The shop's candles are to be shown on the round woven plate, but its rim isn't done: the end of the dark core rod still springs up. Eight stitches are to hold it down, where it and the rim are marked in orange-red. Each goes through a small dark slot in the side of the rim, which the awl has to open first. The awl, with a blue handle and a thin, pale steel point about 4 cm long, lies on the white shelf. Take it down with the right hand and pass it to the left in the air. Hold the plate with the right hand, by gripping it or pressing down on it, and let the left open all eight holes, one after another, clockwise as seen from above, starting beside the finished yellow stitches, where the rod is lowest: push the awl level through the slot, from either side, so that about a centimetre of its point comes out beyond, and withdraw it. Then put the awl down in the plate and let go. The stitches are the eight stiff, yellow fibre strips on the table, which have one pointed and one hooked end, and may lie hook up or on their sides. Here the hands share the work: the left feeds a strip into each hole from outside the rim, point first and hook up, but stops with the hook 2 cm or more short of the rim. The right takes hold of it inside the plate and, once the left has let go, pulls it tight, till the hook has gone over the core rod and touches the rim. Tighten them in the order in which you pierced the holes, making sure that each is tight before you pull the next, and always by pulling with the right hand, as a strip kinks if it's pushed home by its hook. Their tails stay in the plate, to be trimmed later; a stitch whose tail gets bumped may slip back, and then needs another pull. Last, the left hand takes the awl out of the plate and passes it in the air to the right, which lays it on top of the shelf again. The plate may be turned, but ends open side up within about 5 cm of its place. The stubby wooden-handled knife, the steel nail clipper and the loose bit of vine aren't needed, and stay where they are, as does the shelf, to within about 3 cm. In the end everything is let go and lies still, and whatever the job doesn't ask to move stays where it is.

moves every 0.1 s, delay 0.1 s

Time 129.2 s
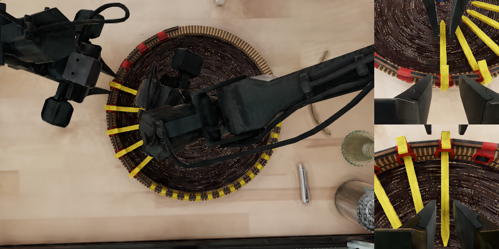C589 R480666260441578521532499595015 L463659266561577480469500405025

R500487505500505499500 L464499539501499499500
R499489509500509499500 L469503548501498499500
R499496515499514500504 L470505555501497499500
R499501517499517500500 L468505558
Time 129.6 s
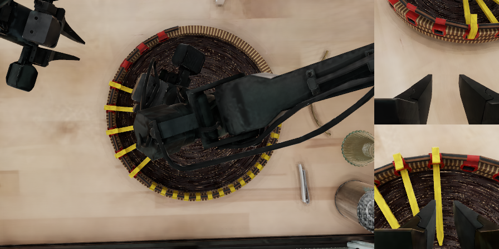C589 R480662262443578526540499592016 L450661281561577482472500404025

R499504516500515500505 L468505558501498500500
R499503513500512500500 L469505558501498500500
R500503506500506499500 L471506555501498499505
R500502502 L472508553501497499505
